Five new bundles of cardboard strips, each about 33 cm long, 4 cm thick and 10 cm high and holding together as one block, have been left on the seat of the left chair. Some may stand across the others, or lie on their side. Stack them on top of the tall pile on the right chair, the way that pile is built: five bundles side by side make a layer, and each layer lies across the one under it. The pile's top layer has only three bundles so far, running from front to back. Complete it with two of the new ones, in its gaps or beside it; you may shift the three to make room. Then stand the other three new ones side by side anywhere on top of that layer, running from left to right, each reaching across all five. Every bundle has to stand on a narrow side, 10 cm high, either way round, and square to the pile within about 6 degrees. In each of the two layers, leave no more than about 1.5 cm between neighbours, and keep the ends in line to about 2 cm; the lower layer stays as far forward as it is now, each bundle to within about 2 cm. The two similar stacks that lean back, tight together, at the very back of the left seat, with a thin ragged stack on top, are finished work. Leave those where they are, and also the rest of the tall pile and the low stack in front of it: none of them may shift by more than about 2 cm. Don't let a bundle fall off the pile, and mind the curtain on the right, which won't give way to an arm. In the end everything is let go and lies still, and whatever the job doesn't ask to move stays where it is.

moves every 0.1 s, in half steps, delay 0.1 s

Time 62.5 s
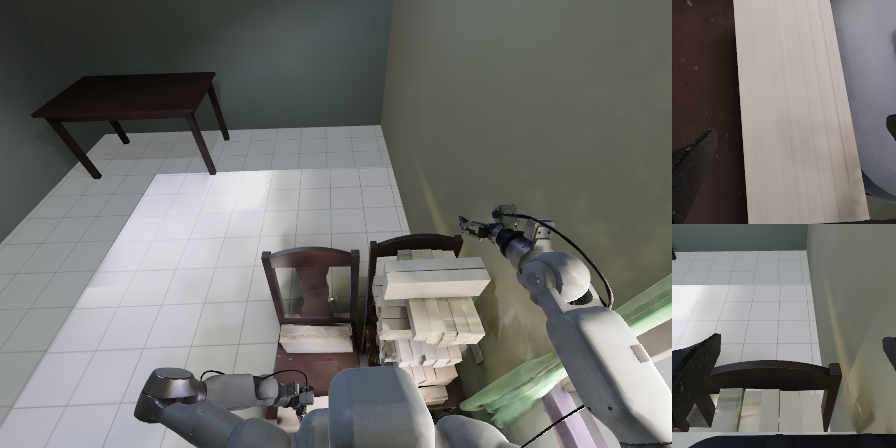C548 R597652391497544590600501503101e612637234 L475850310554584501504499400101e380716292

L516482476542498495500e482510442
L515484474536500495500e488516453
L509488484528500496500
L506494489518498498500
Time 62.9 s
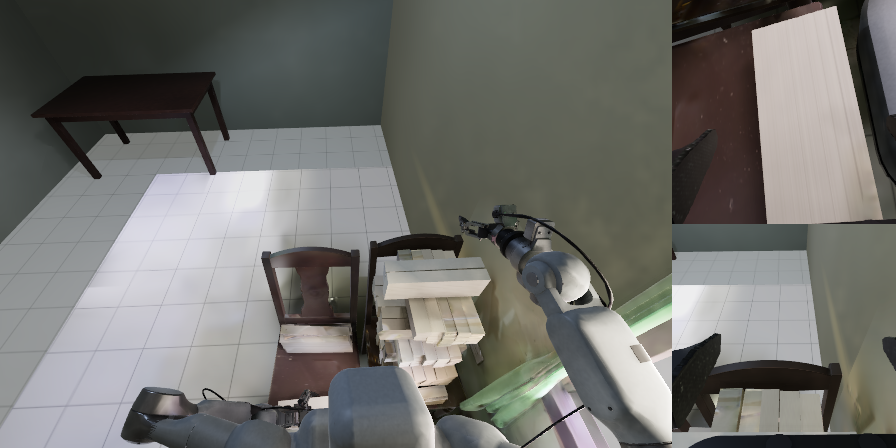C548 R597652391497544590600501503101e612637234 L478847308557578526504529404101e377717283

L503498493508498498500
L501500494
hold
hold
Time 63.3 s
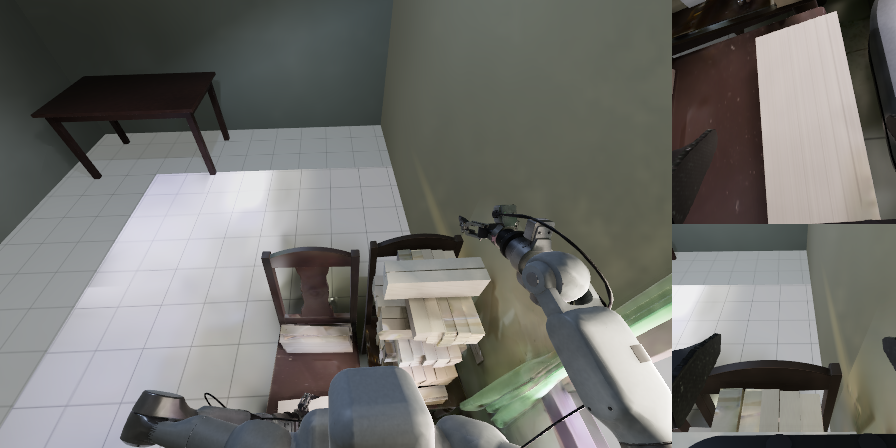C548 R597652391497544590600501503101e612637234 L479846306557576531505534406101e377719281

hold
L498502498511500502500
L495504495519498504500
L494512479528496507500
L491514477538496508500
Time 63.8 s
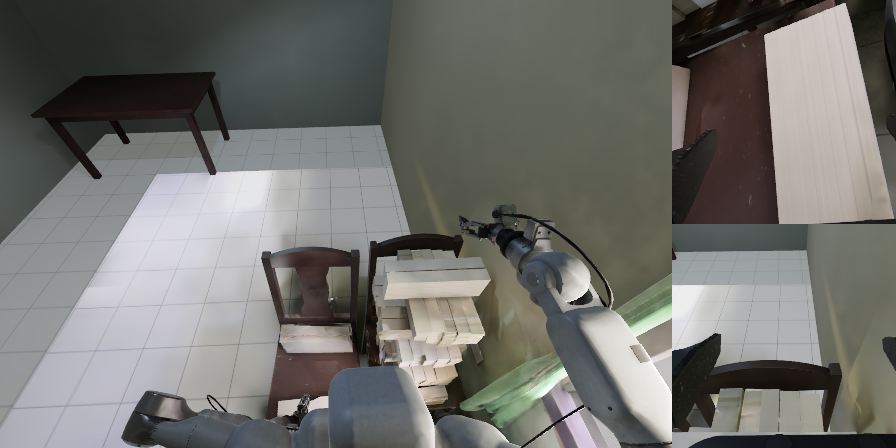C548 R597652391497544590600501503101e612637234 L478846308555573541506545411101e378722281

L491520465543496510500
L491520465545494509500
L491522465545494509500e534602475
L489524467545494509500e538604457
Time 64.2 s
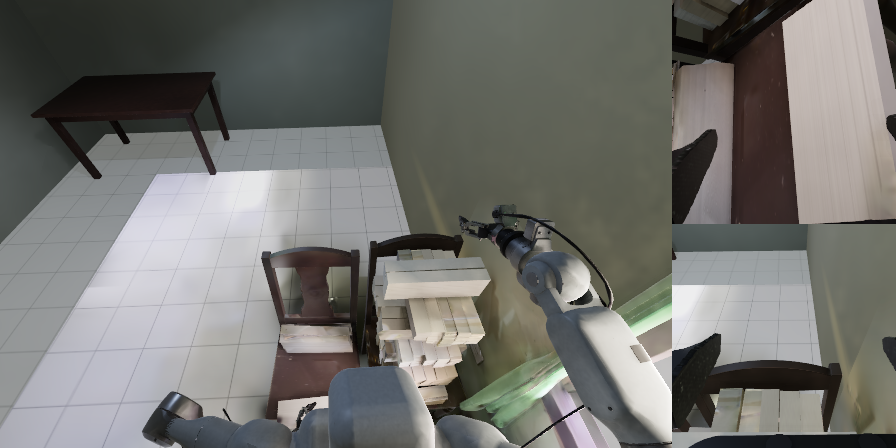C548 R597652391497544590600501503101e612637234 L476847304549558566505573432101e383737282

L489552478534494507500
L494580483522496506500
L494586499511498504500
L496586501e534552466
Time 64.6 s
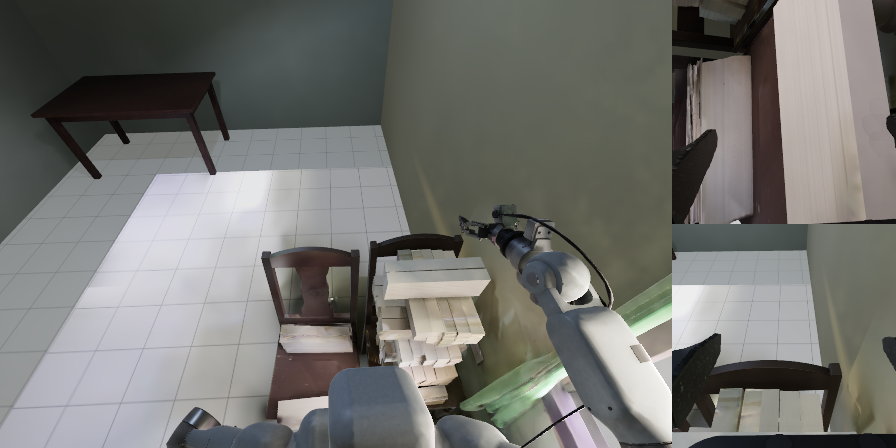C548 R597652391497544590600501503101e612637234 L474858301544544578505586449101e392755276

L494560522e519528472
L490540533
L494516542
L498502541
